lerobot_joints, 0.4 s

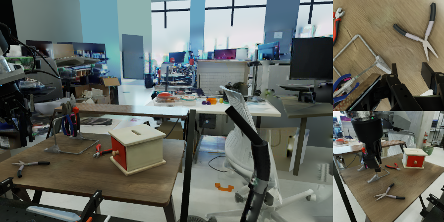R joints 19 25 14 -116 -35 133 8, 524 269 137, 13 -28 -95, -74 61 -28, 41. Camera -56 -398 373, 94 25 -25, 26 -97 0
{"j1.pos": 19.3, "j2.pos": 25.0, "j3.pos": 13.8, "j4.pos": -115.5, "j5.pos": -34.6, "j6.pos": 133.3, "j7.pos": 8.1, "grip.pos": 46}

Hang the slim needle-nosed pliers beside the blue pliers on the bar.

{"j1.pos": 24.7, "j2.pos": 44.2, "j3.pos": 15.8, "j4.pos": -93.6, "j5.pos": -33.5, "j6.pos": 108.3, "j7.pos": -14.3, "grip.pos": 46}
